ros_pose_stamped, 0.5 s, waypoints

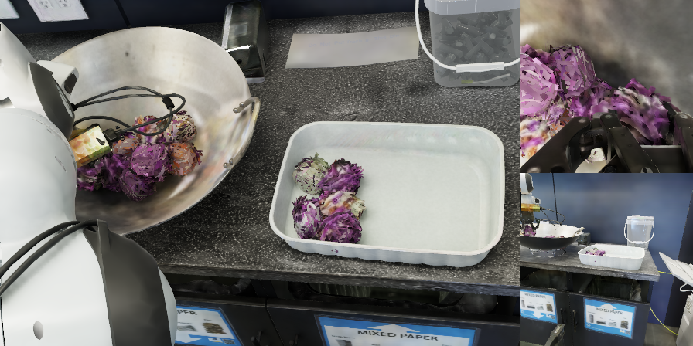R 672 384 138, 12 11 -99, -61 79 1, 41. Camera 158 -196 873, 56 29 -78, 20 -96 -21
pose: {position: {x: 0.6723, y: 0.3835, z: 0.1376}, orientation: {x: -0.319, y: 0.944, z: 0.031, w: 0.075}}
gripper: {position: 0.0413}

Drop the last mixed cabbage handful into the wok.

pose: {position: {x: 0.6889, y: 0.3865, z: 0.1310}, orientation: {x: -0.311, y: 0.947, z: 0.016, w: 0.074}}
gripper: {position: 0.0777}
